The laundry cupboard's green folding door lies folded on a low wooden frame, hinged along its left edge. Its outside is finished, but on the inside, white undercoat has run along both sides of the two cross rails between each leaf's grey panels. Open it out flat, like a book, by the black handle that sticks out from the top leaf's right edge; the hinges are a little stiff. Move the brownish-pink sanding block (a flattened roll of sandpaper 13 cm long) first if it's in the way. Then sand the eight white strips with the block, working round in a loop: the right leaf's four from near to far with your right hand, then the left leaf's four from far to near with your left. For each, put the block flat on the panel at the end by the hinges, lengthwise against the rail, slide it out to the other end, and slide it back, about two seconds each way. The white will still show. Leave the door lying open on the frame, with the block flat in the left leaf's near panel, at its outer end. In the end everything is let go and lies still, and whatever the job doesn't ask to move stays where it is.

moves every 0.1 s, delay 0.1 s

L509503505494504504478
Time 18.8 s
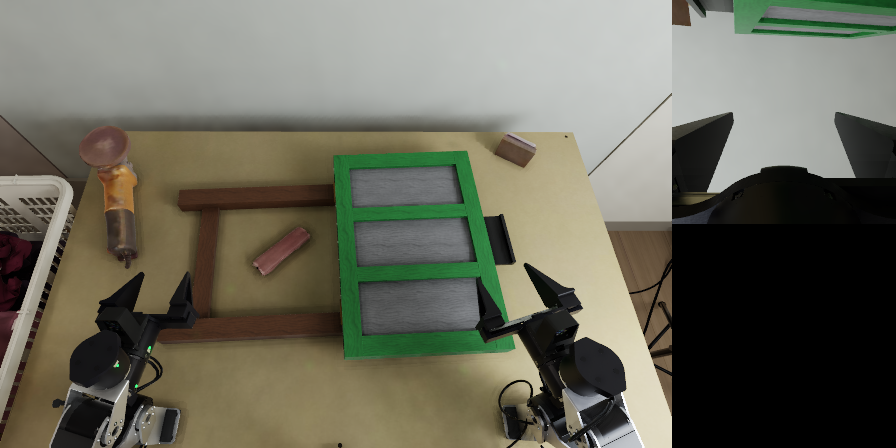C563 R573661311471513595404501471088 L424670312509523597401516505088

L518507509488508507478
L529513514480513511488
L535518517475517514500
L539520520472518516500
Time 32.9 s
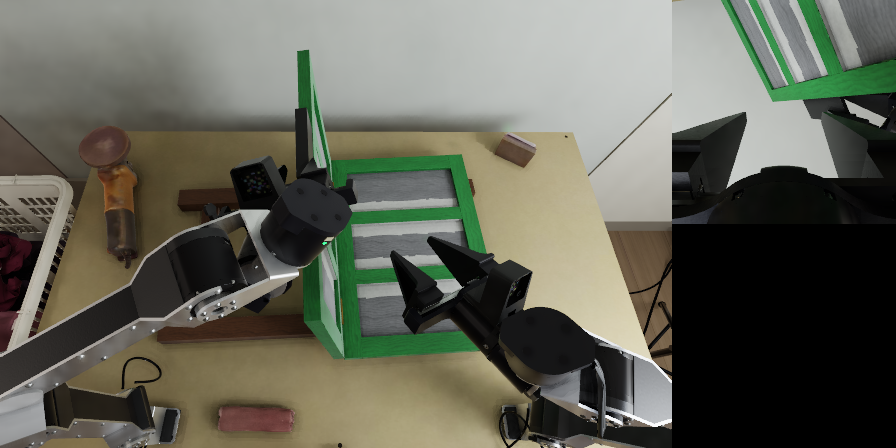C563 R525620303443522579419466452065 L485610329510541591406534496039

R466537475502481491500 L429522496494498492500
R466539476501481490500 L432525495494498491500
R466540476501481490500 L435530495495498491500
R466539475501482491500 L437533495495498491500
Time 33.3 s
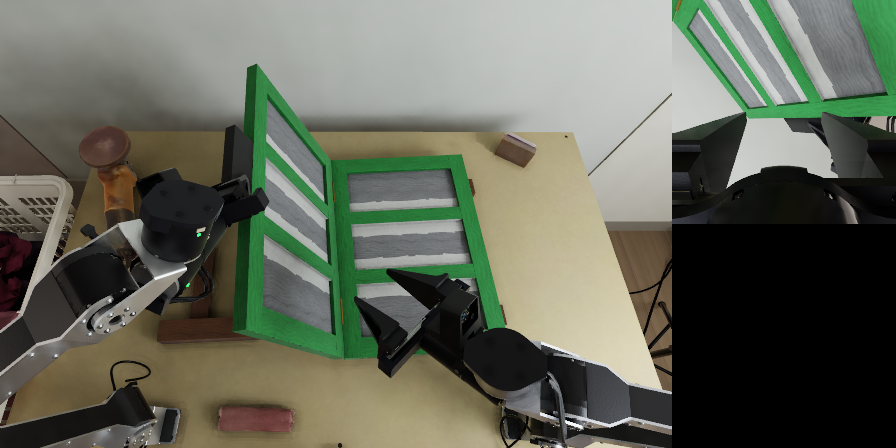C563 R512633294427527563431477431065 L462620327517548586410544493039

R466540475501482490500 L440538495494497491500
R466540475502481490500 L443540496495496491500
R466541476501481490500 L447545497495496492500
R467542475501482489500 L452547497495497491500
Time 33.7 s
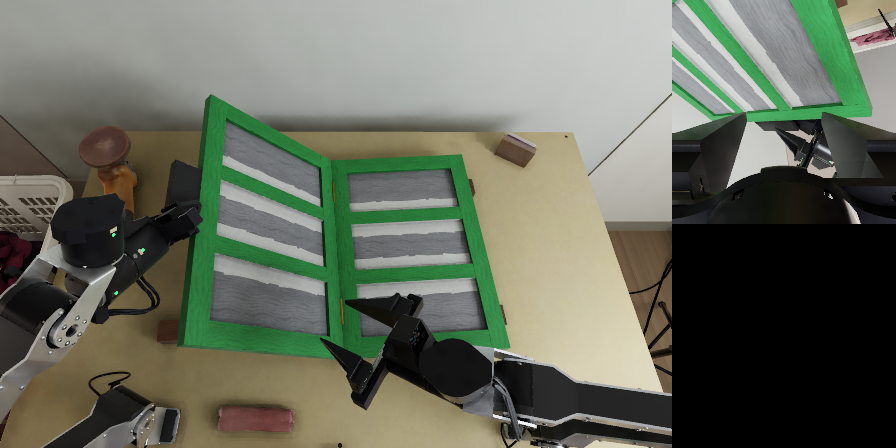C563 R499646285417534544449486415065 L442636326525554580416553490039

R467542475502482489500 L456550498495497491500
R466541474501481490500 L459553498495496492500
R466541475501482490500 L465557499494496492500
R466540475501482490500 L470559499494497491500
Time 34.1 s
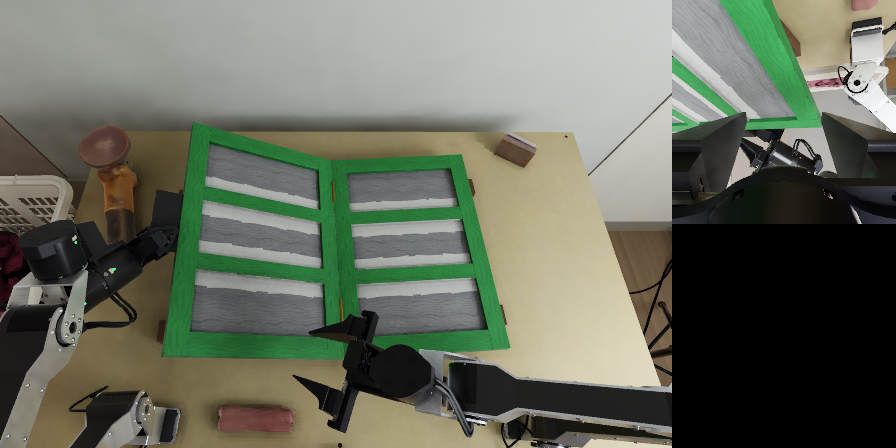C563 R487660275414544524471495404065 L428657325532556576423562486039

R468538476501483490500 L477561499493498491500
R471535479501485491500 L481563499492498492500
R476529482501487493500 L488556499493499492500
R480525484500489494500 L492550499494499493500
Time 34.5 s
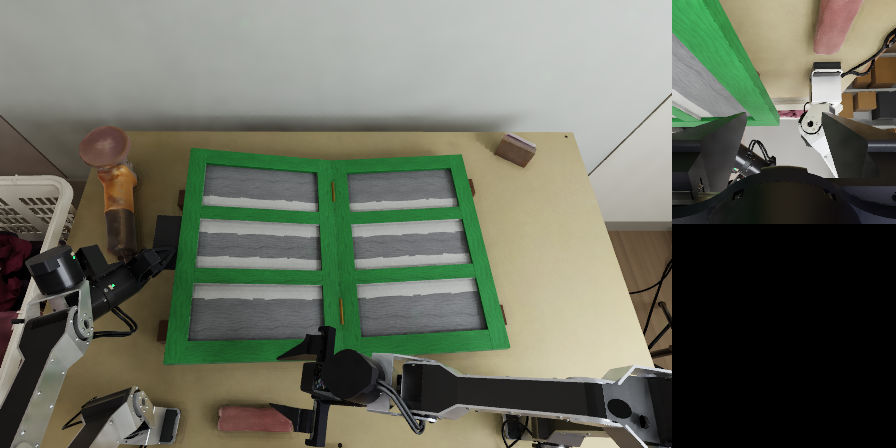C563 R477672268415553508490499400065 L421676324538557573429569483039

R488515490500494497500 L496541499494499494500
R494507495500497498500 L498535499494500495500
R498503497 L499522499496500497500
R499501497 L499512499497500499507
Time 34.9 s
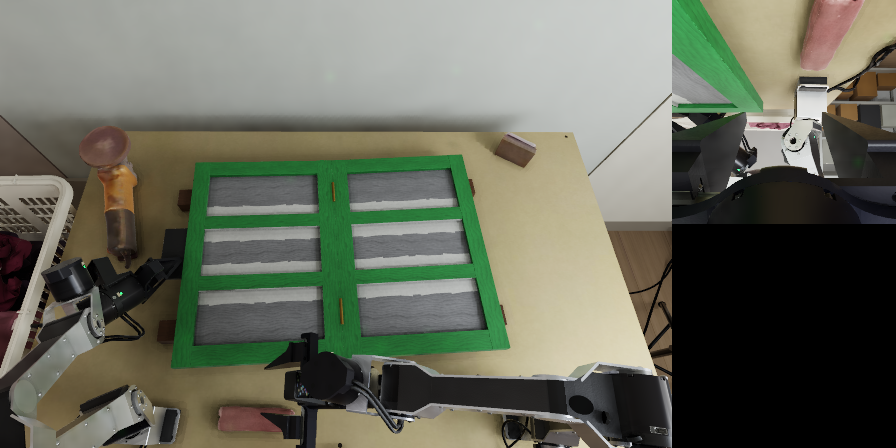C563 R472677265417556501499501400065 L419692324542557570436574479041

R500502497 L500505499
R500502497 L500502499
R500502497
R500501498
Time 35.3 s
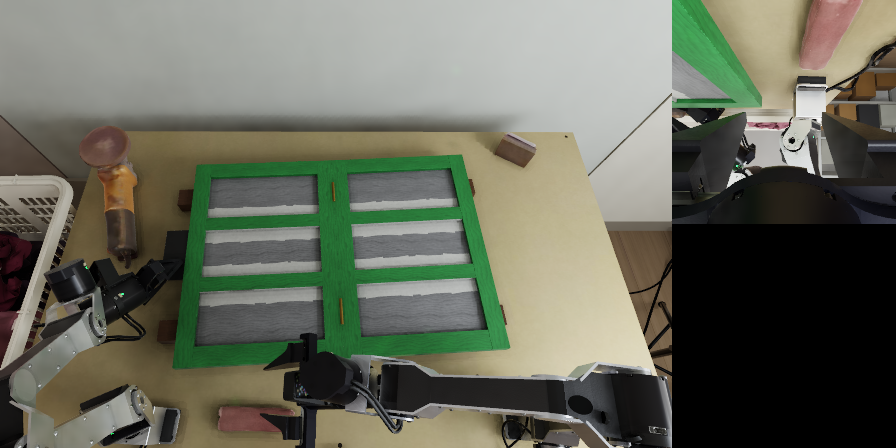C563 R471677264418557500500500400065 L419693324543557570436574478042

hold
hold
hold
R496507494 L500501500500500500520
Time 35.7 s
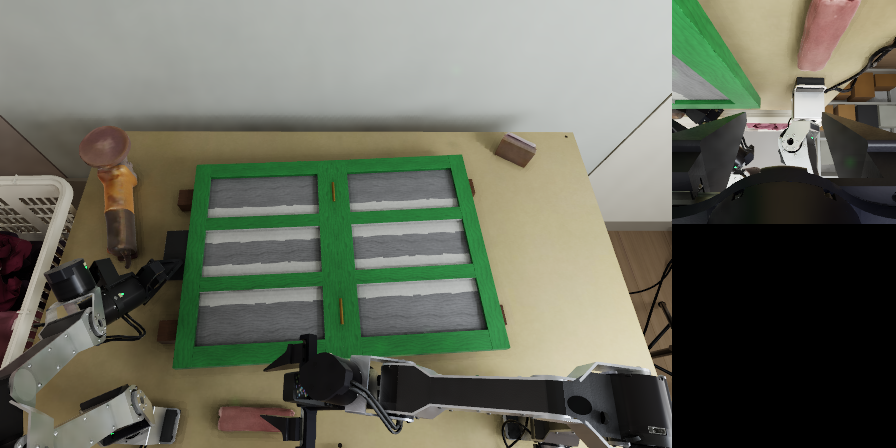C563 R471678264418557500500500400065 L419693324543558570436574478042

R493514489 L500501500500500500520
R488529480 L497494495500499500512
R485540475 L493488490
R491543480 L487478486
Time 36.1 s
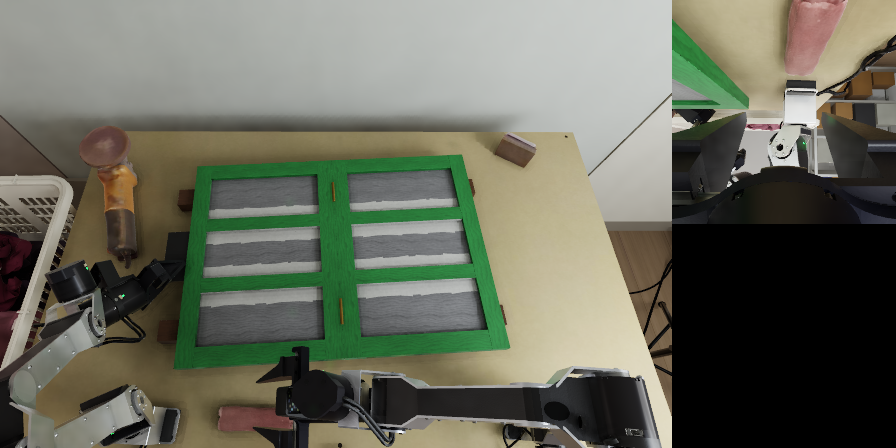C563 R467683258417555499501501400065 L419694322543560567436573476061

R497540491 L483470485503498500500
R501531500 L486455494504498501500
R502526501 L491443504503498501500
R502516502 L495447509504499502500
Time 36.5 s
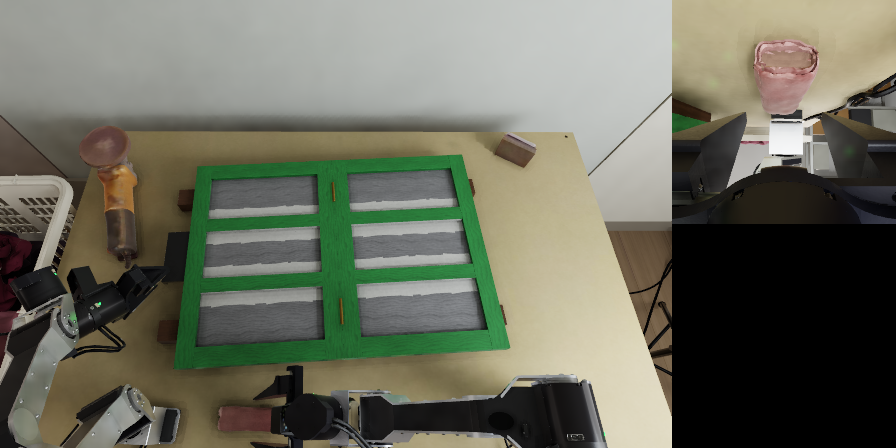C563 R465695254417556498502501400065 L416683316544561566437573475061

R501507502 L496459508504499502500
R500501502 L498479504
L499491502
L500497501
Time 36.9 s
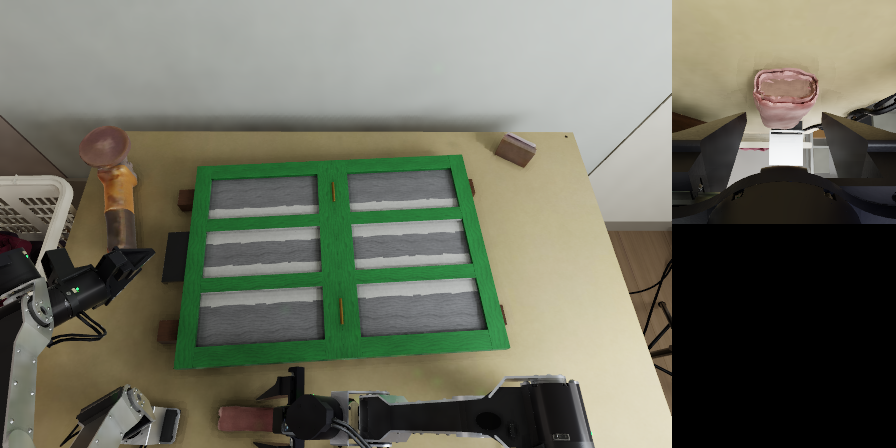C563 R466698254418557498502501400065 L415670319543559569436573477061

L500498501
L500498501
L500498501
hold
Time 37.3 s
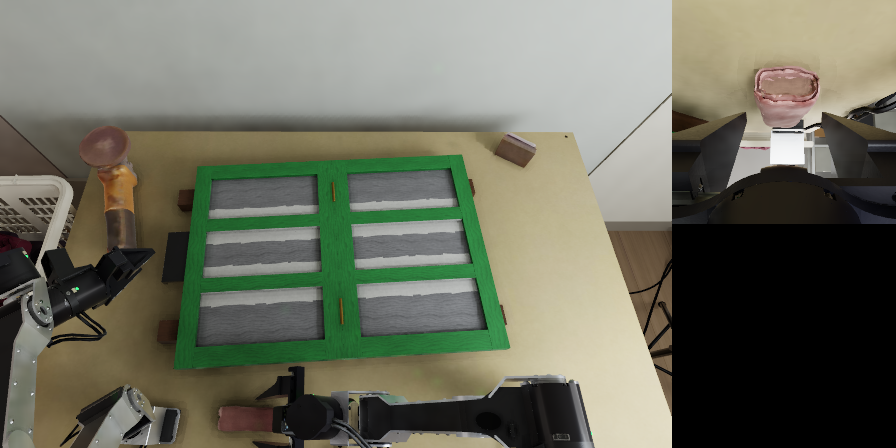C563 R465698254418557499502500400065 L415670319543559569436573477061

hold
hold
hold
R500500500500501500460 L504500503502503501500
R500500500500501500460 L509500505504506502500
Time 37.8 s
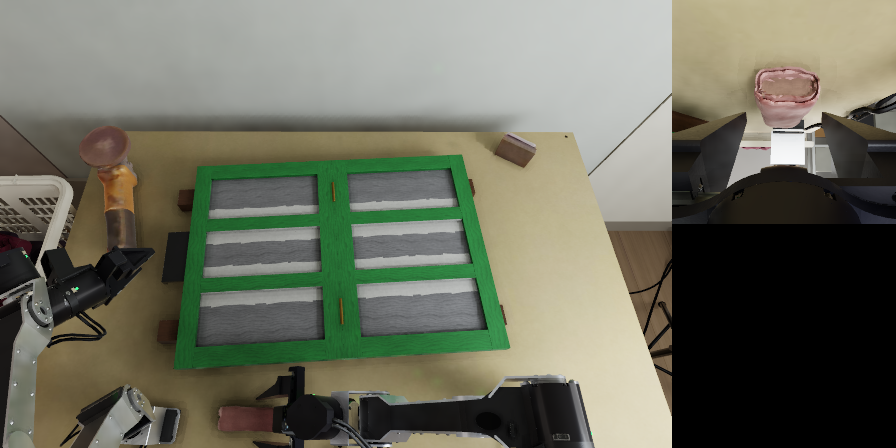C563 R466698254418557499501500400059 L415670319543558569436573478061

R500500499500500500460 L517502509506512504500
R500500499500500500463 L524503513509517505500
R500500499500500500463 L530505515509520505500
R500500500500500500463 L532506515509521505500
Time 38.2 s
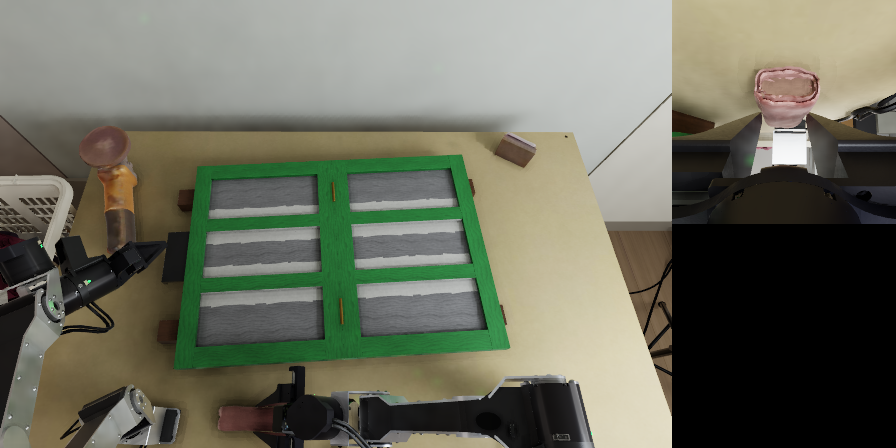C563 R466698254417557500500500400039 L421668324550553568428570498061

R500490500 L533506516510522506500
R500480501 L532506517510521506500
R501458505 L532506517509521506500
R500438509 L532506517509522506500
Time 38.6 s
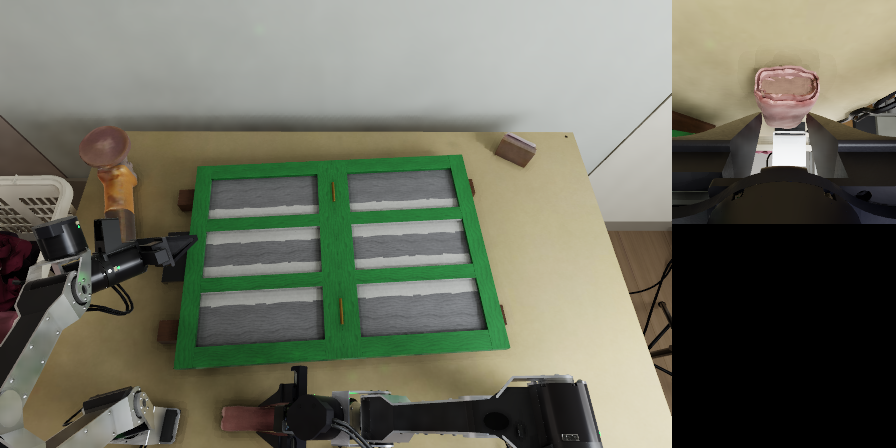C563 R468697254420560500500500400039 L433669330564549560426560530061

R510435526500499506490 L532506517509522506500
R524446541500499506490 L532506518509521506500
R538469554500501503490 L532506518509521506500
R545486554 L532506518510522506500
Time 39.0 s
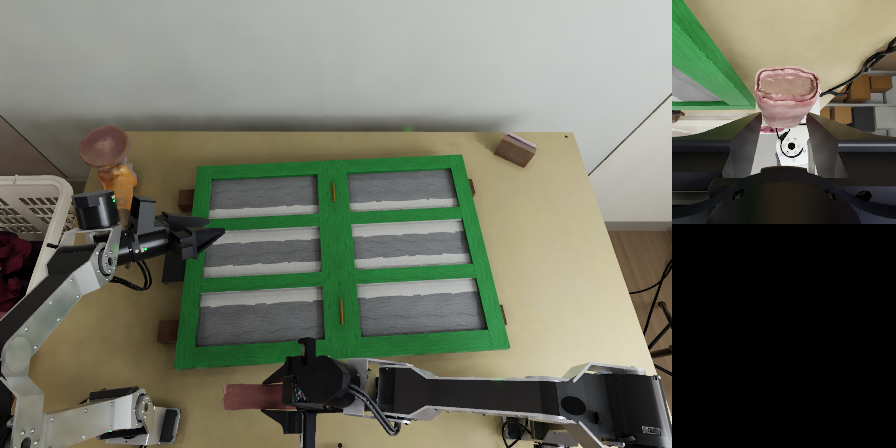C563 R473678265418558498502499400039 L446669337575547547434545560061

R548493554501500502490 L531507518509521506500
R549495553 L531508518508521506500
R551497550500500501490 L532507518508521507500
R552498547 L532507518509521507500
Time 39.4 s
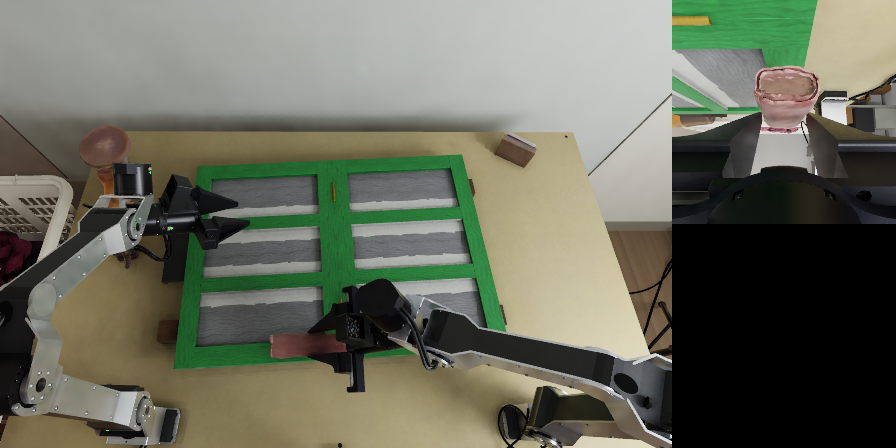C563 R492678285418558496504499400039 L458670344582549531452527583061

R555500544 L531507518509521506500
R558502540501501501490 L531508519508520506500
R559505533 L529508518508519506500
R557506529500501501490 L528508517508518506500
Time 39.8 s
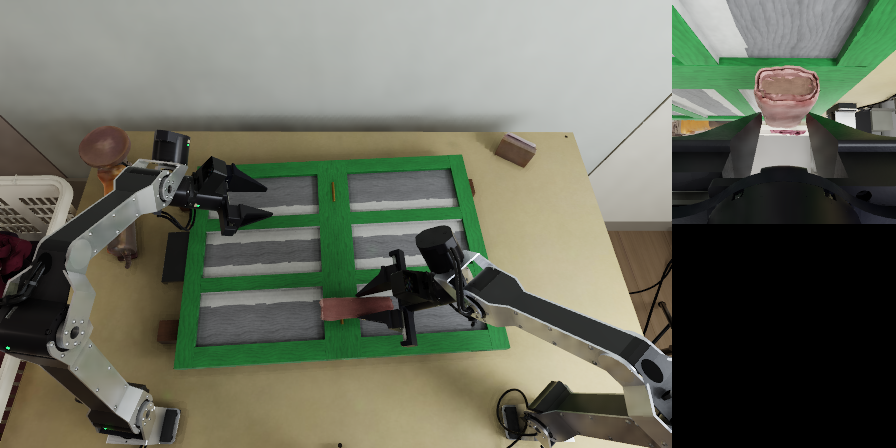C563 R514679302418557495506501400039 L470670351584553515477509597061

R543504522 L521507513505514505500
R531503517 L516507510503510504500
R514500509 L507507506501505503500
R505498505 L502506503
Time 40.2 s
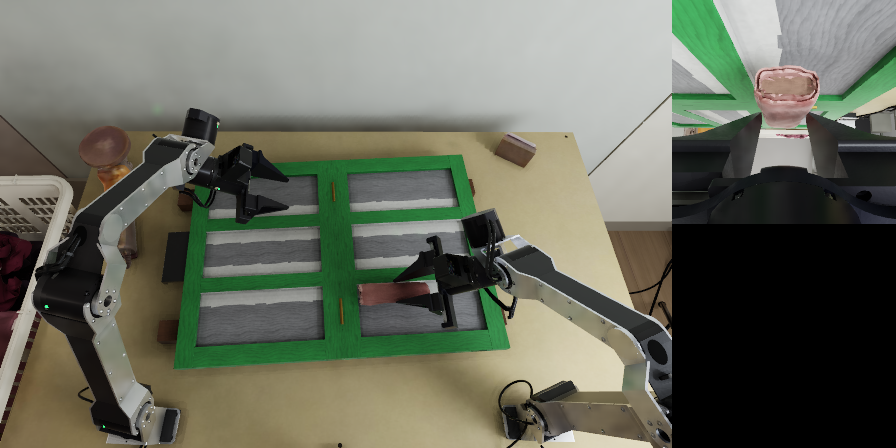C563 R530682309418558495506500400039 L478671355582556505494499600061

R499497501 L499504500
R499497501 L499503500
R499497501 L499503500
R499497501 L499503500
R500498500 L499503499
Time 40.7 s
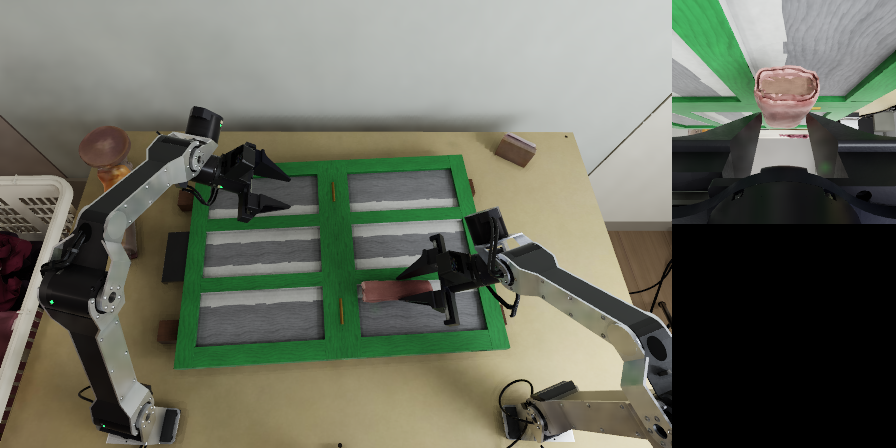C563 R531682309418557496505500400039 L478672356582557505495499600061

hold
hold
hold
R499506500
R499513500500499500490
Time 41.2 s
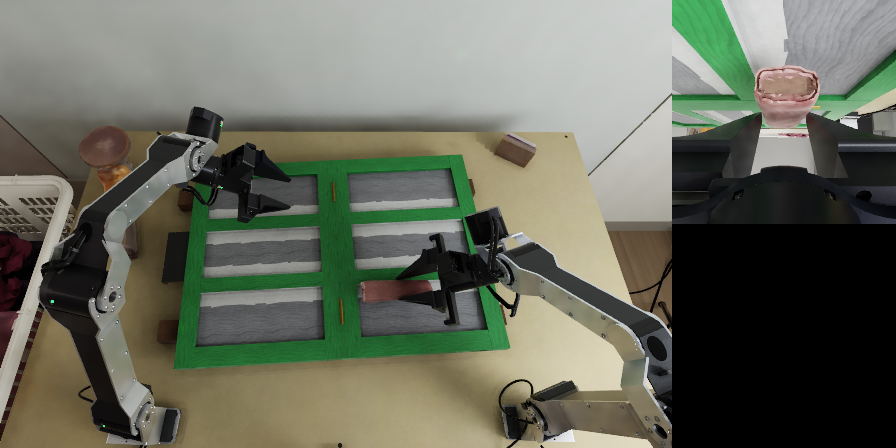C563 R531682309418557496505500400039 L478672356582557504495499600061

R499517500
R499518499
R499511501
R499506502
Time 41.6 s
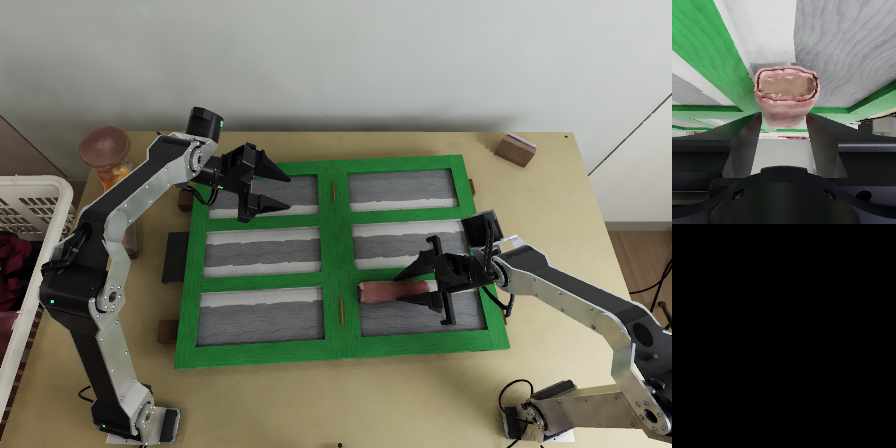C563 R530686310418557495506501400039 L478672356582557504495499600061

R500502502
R502501501
R507502500
R512501500
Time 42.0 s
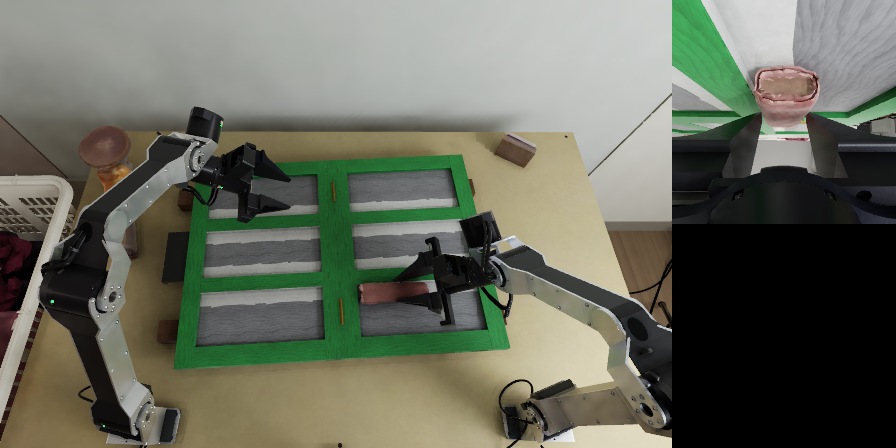C563 R531687310418557495507501400039 L478672356582557504495499600061

R515501500
R516501501
R517502501
R517501502
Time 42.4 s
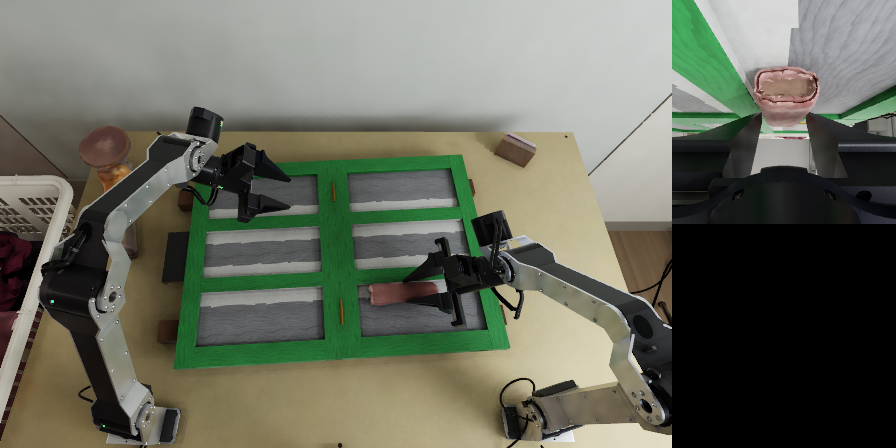C563 R536687310417556494508500400039 L478672356582557504495499600061

R516501502
R515501502
R515501502
R516501502
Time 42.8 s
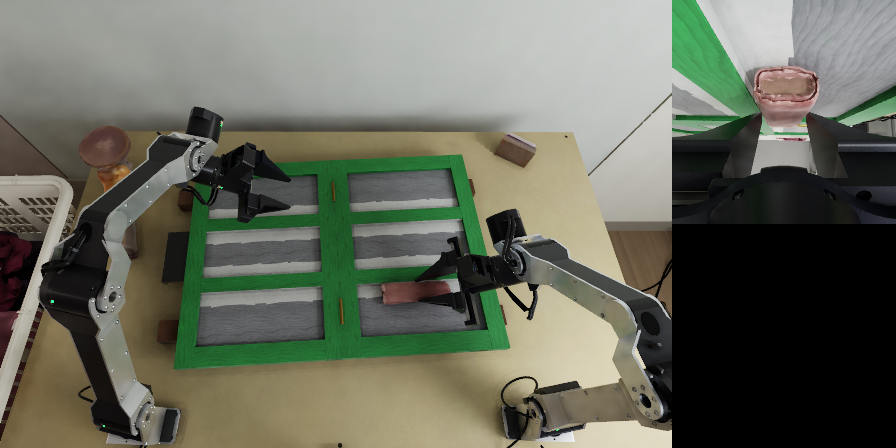C563 R542688310418557494507501400039 L478672356582557504495499600061

R516501502
R515501502
R515501502
R516501502
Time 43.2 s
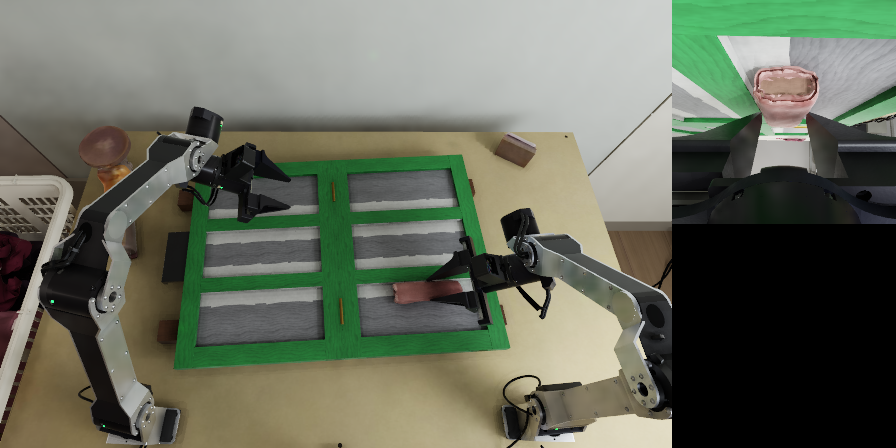C563 R547688311418557494507501400039 L478672356582557504495499600061

R515501502
R515501502
R511501501
R508502501
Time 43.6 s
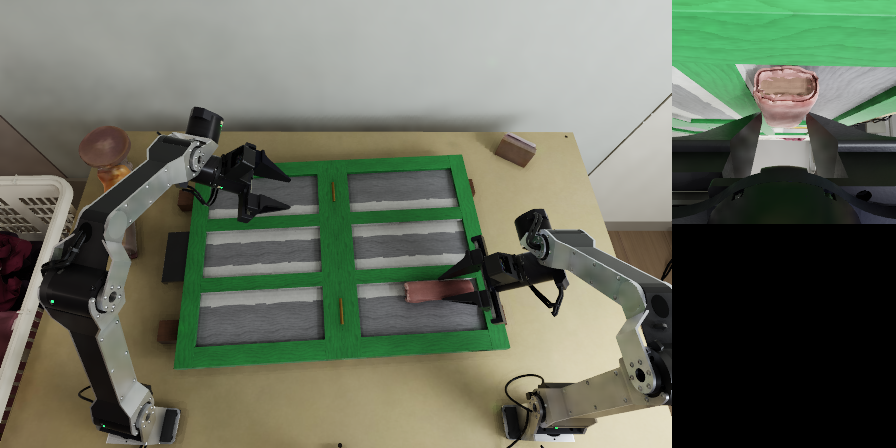C563 R552687311418556494507501400039 L478672356582557504495499600061

R502501501
R498500501
R493500500
R488500499
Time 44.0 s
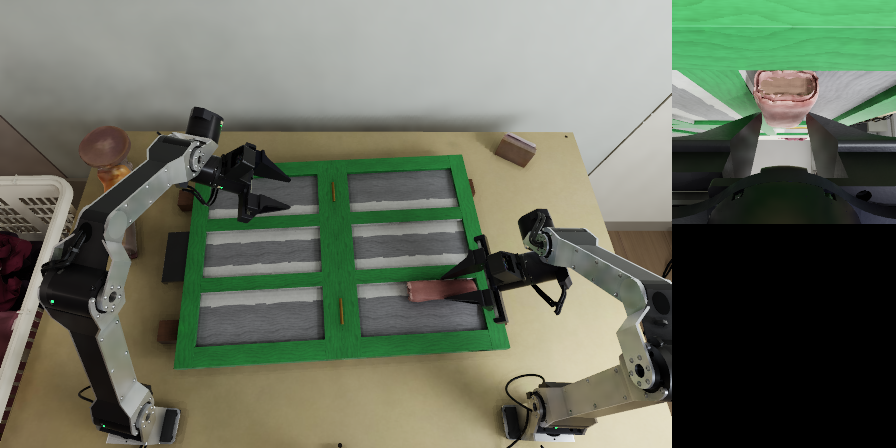C563 R553687312418556495506500400039 L478672356582557504495499600061

R486500499
R485500499
R485500498
R485499498
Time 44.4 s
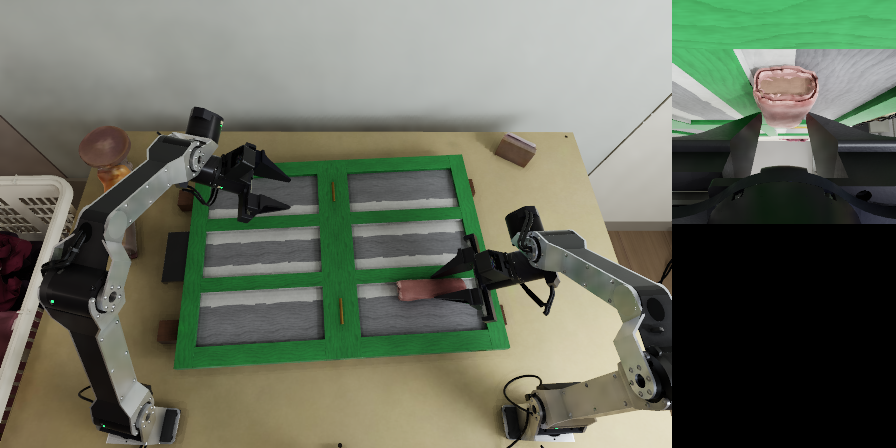C563 R548688312418557495506499400039 L478672356582557504495499600061

R485499498
R485500498
R485500498
R485500499
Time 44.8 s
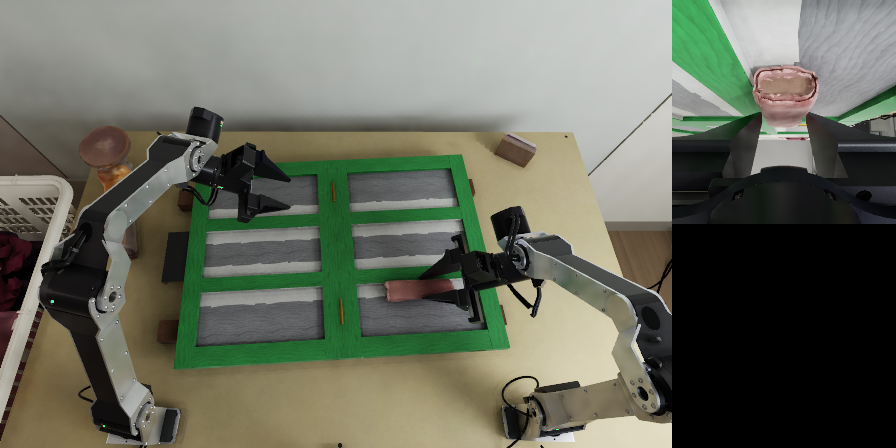C563 R542687311418556495506500400039 L478672356582557504495499600061

R486500499
R486501498
R486501498
R485500498
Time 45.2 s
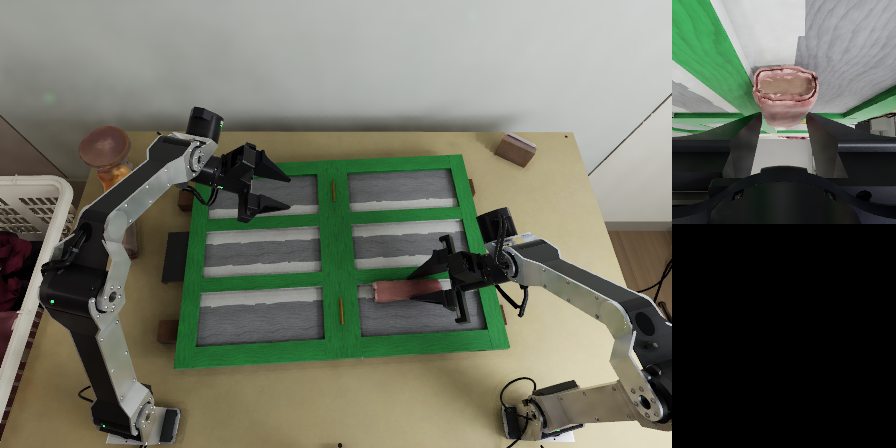C563 R536687311417556495506500400039 L478672356582557504495499600061

R486500499
R486500499
R490500499
R494501499
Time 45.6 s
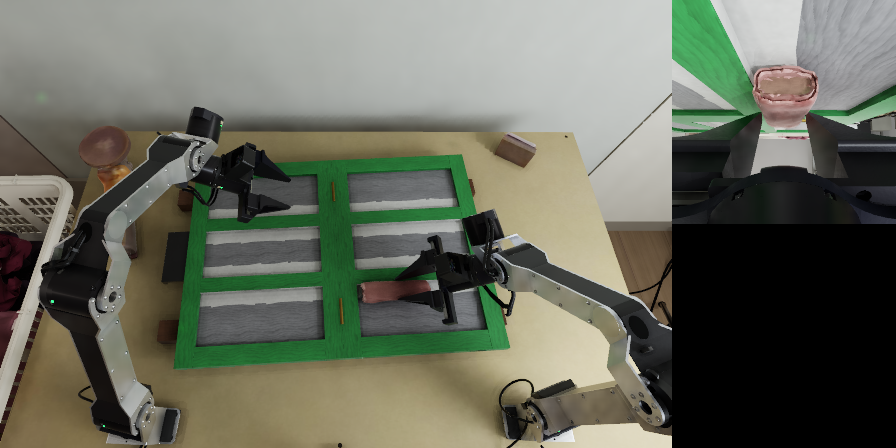C563 R531687311417556494507500400039 L478672356582557504495499600061

R498496500
R500490500
R500487500
R500484501
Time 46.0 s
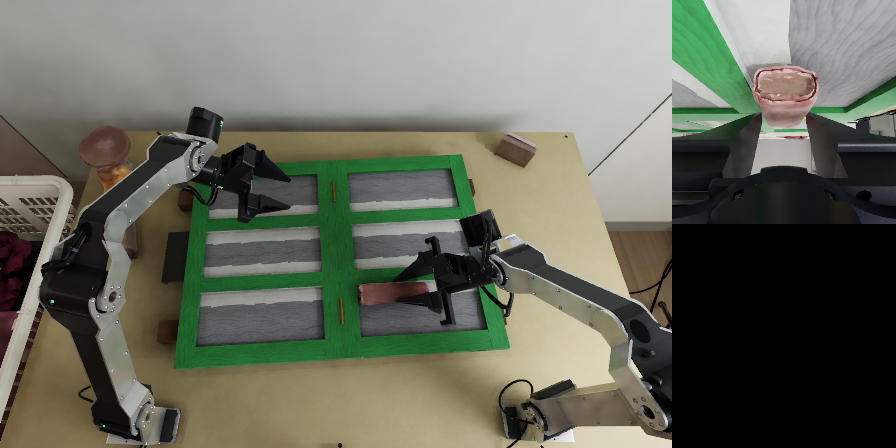C563 R530686310418557494507499400039 L478672356582557504495499600061

R500489501
R500495502
hold
hold
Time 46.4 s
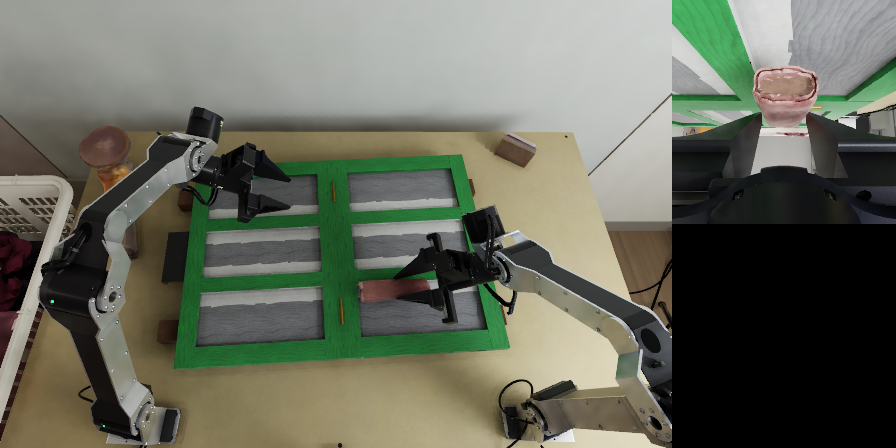C563 R530682310418556494507500400039 L478672356582557504495499600061

hold
R500500509
R500500518
R500501534
R500502546
R498508543
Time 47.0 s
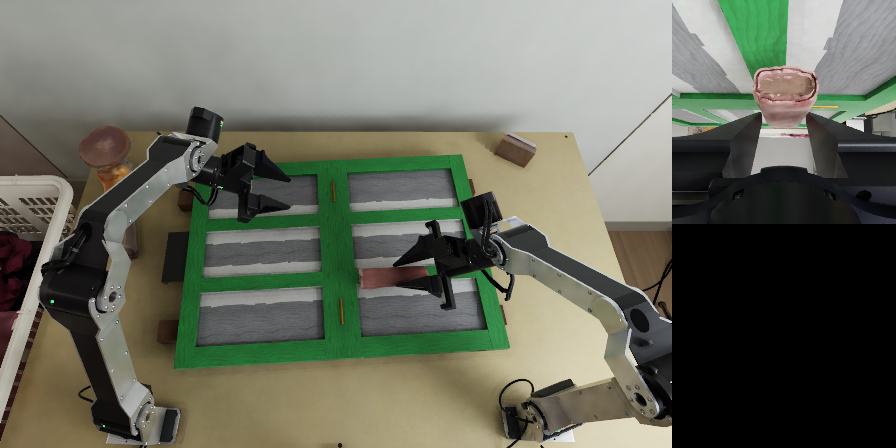C563 R530682318418557495507501400038 L478672356582557504495499600061

R498514535
R499518517
R500518506
R499511497
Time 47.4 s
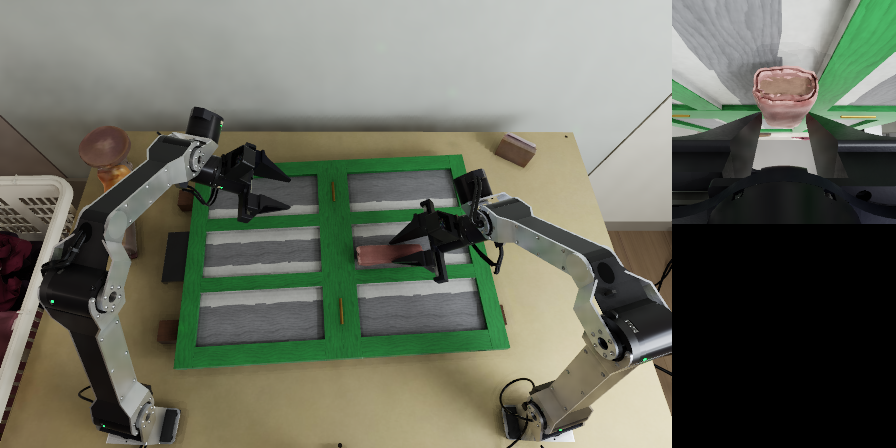C563 R529686330418557495506500400038 L478672356582557504495499600061

R499505494
R501502495
R502501496
R507501497
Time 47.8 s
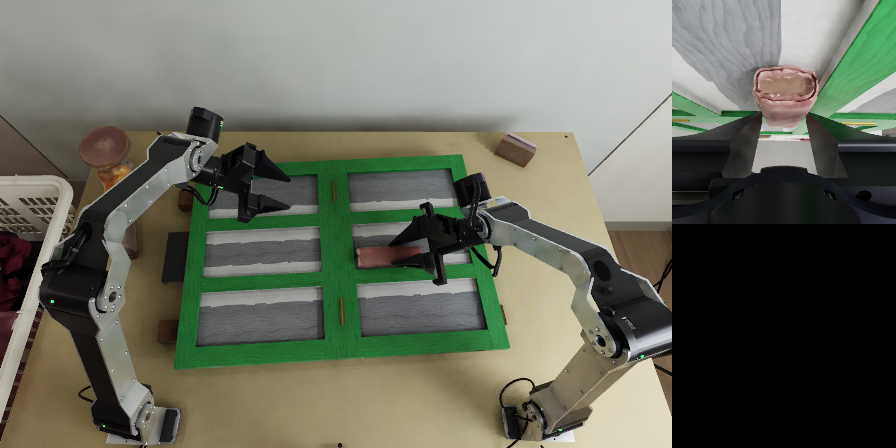C563 R529688329418557496506501400038 L478672356582557504495499600061

R512501497
R516501498
R516501499
R516501500
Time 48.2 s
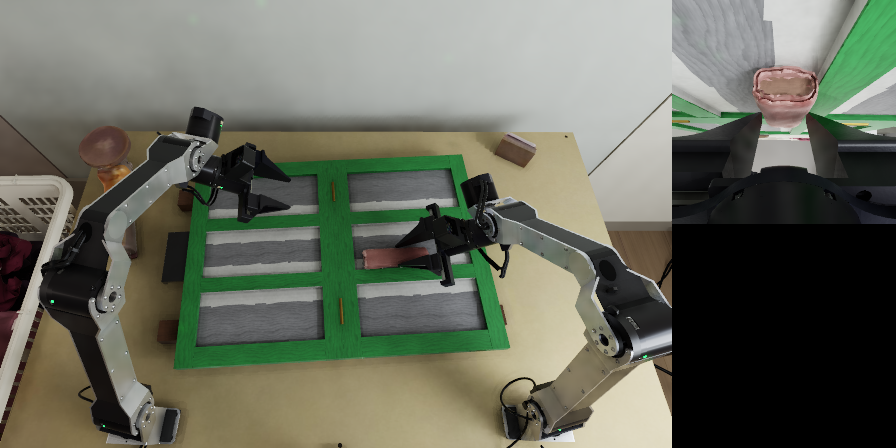C563 R533688329418557495507501400039 L478672356582557504495499600061

R516501501
R516501501
R516502499
R516502499
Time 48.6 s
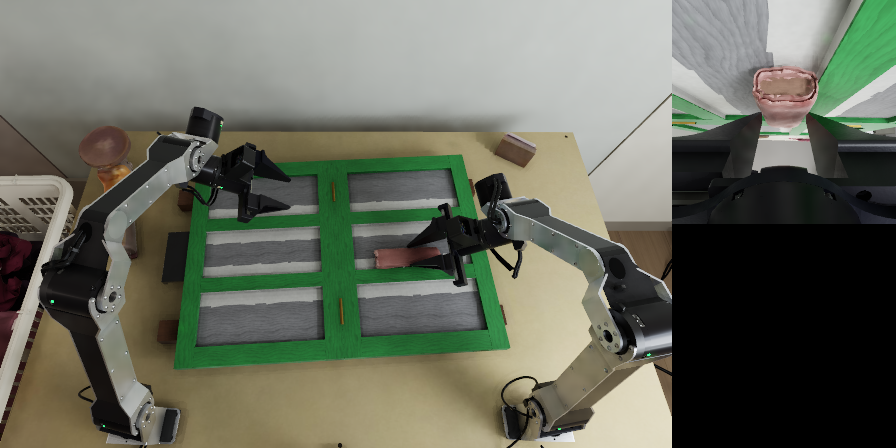C563 R539687329418557495507502400039 L478672356582557504495499600061

R516502499
R516502500
R516502500
R515502500
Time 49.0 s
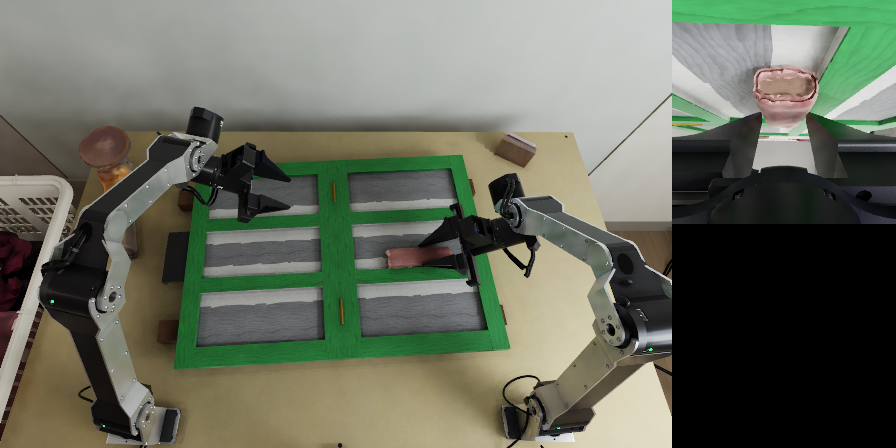C563 R545688329418557495507502400039 L478672356582557504495499600061

R515502500
R515502500
R515502500
R511502500
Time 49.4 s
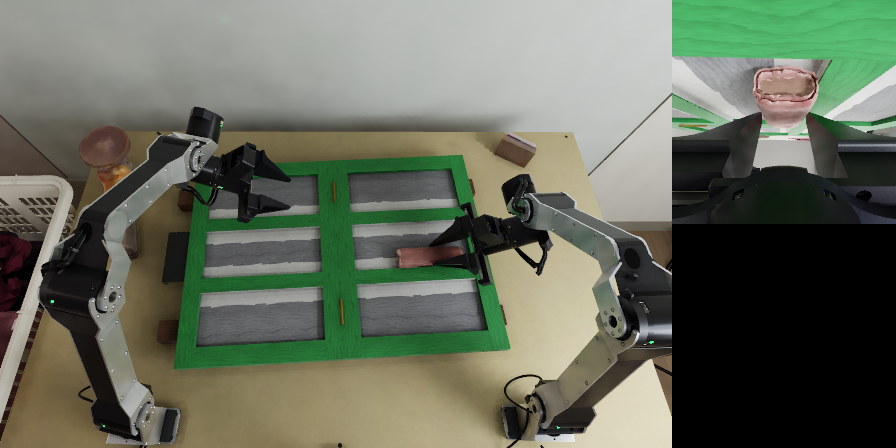C563 R551687329418557495507501400039 L478672356582557504495499600061

R508502500
R502501500
R499500500
R493500500
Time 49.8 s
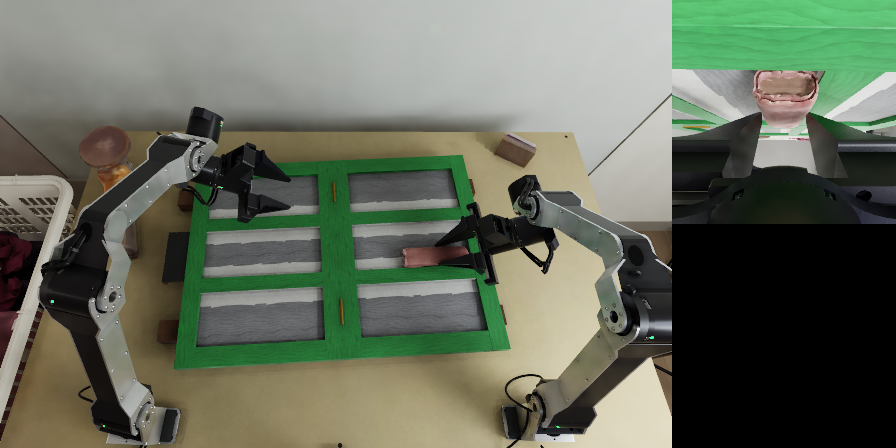C563 R553688329418557495507501400039 L478672356582557504495499600061

R488501500
R484501498
R484500498
R485500497
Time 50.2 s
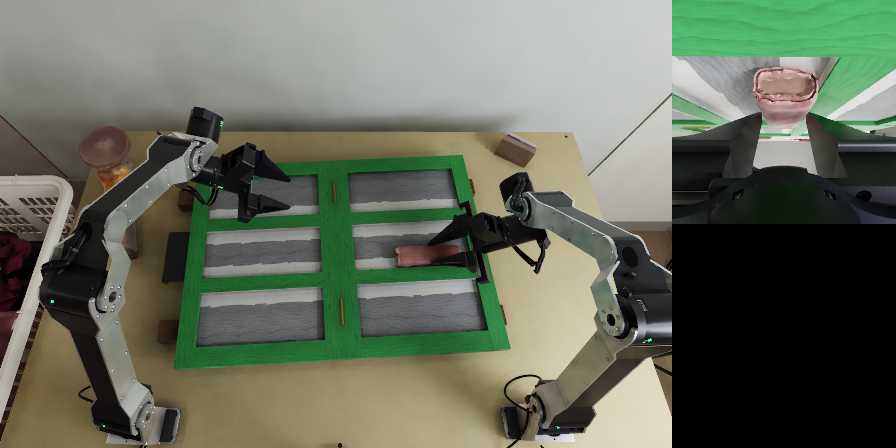C563 R549688330418557495506500400039 L478672356582557504495499600061

R485500497
R485500498
R485500498
R485500498
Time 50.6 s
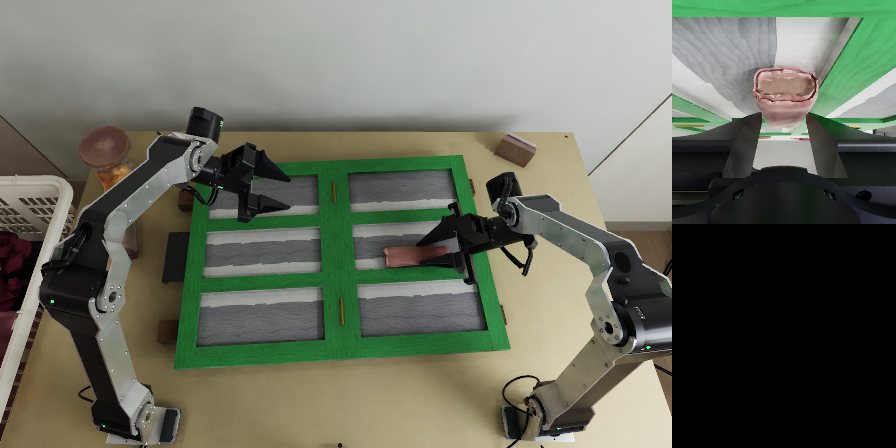C563 R543688329418557495506500400039 L478672356582557504495499600061

R485500498
R485500498
R485501498
R485500498
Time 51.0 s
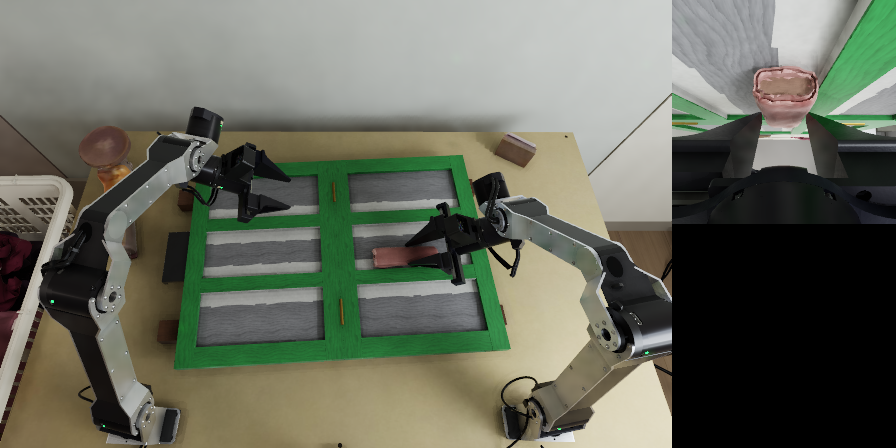C563 R537687329418556495506500400039 L478672356582557504495499600061

R485500498
R486500498
R486500498
R490500498
